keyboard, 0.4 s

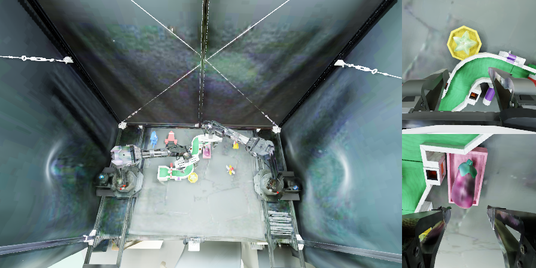R 81 1133 452, -3 96 -28, 100 5 8, 42. L -52 1145 316, 8 98 -19, -94 1 -35, 63. Camera 1226, 2 90 45, 100 -2 0

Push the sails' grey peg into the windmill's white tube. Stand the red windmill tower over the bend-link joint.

R> d15 r5 s7 k2 q9 j5 L> a27 r2 w50 i4 e4 l1
